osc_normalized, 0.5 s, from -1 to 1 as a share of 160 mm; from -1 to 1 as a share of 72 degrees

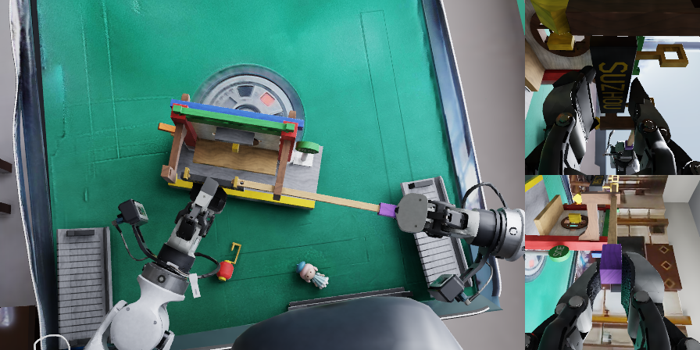R 285 -189 263, 31 95 -1, -2 2 100, 18. L 369 98 221, 84 -54 1, 0 2 100, 27. Camera 216 33 1147, 17 -2 -98, -13 -99 0

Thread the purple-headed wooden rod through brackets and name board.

[0.003, 0.012, 0.001, 0.000, 0.000, 0.000, 1.00, -0.001, 0.000, 0.003, 0.000, 0.000, 0.000, 1.00]
